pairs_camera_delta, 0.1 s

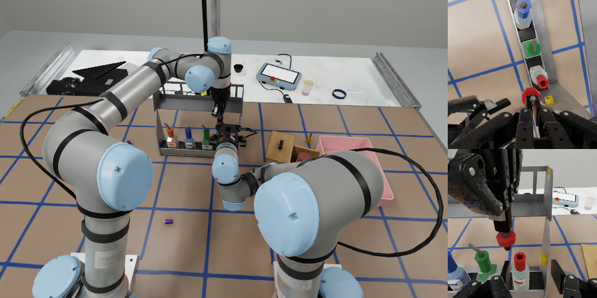R 18 -60 971, 4 -39 92, 100 6 -2, 58. L -15 -124 967, -2 63 78, 32 -73 60, 7. Camera 949, 1 -63 -78

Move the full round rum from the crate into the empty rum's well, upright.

R: position x=+28 y=-12 z=-102 rotation rx=-0.1 ry=+0.1 rz=+0.0 grip=-1 | L: position x=+0 y=+0 z=+0 rotation rx=-0.1 ry=+0.0 rz=+0.0 grip=-6
